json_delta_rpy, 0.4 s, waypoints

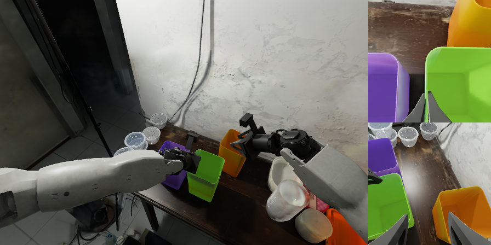R 585 -134 315, 58 52 -63, 71 -70 8, 45. L 579 26 200, 55 -34 -77, -44 -89 8, 2. Base. Camera 156 60 832, 71 0 -70, 0 -100 0

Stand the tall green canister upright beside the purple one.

{"right": {"position": {"x": 0.9, "y": 21.4, "z": 2.9}, "rotation": {"roll": -5.0, "pitch": 0.8, "yaw": 11.4}, "grip": 0.52}, "left": {"position": {"x": -2.6, "y": -2.2, "z": -15.9}, "rotation": {"roll": -0.3, "pitch": 0.2, "yaw": -0.1}, "grip": 0.00}}
